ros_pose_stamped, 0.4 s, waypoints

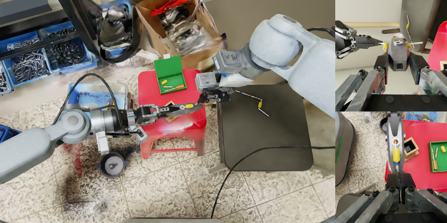R 408 -84 591, -9 42 -90, 98 22 0, 3. L 390 -10 567, 22 -95 -21, -5 21 -98, 29. Camera 154 3 1285, 31 1 -95, 0 -100 -1
right_pose: {position: {x: 0.4076, y: -0.0839, z: 0.5913}, orientation: {x: -0.611, y: -0.761, z: -0.136, w: 0.171}}
right_gripper: {position: 0.0029}
left_pose: {position: {x: 0.3897, y: -0.0095, z: 0.5672}, orientation: {x: -0.089, y: 0.773, z: -0.624, w: 0.068}}
left_gripper: {position: 0.0290}

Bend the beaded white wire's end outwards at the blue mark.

right_pose: {position: {x: 0.4056, y: -0.0779, z: 0.5953}, orientation: {x: -0.622, y: -0.777, z: -0.059, w: 0.076}}
right_gripper: {position: 0.0161}
left_pose: {position: {x: 0.3900, y: -0.0091, z: 0.5668}, orientation: {x: -0.089, y: 0.774, z: -0.623, w: 0.069}}
left_gripper: {position: 0.0000}
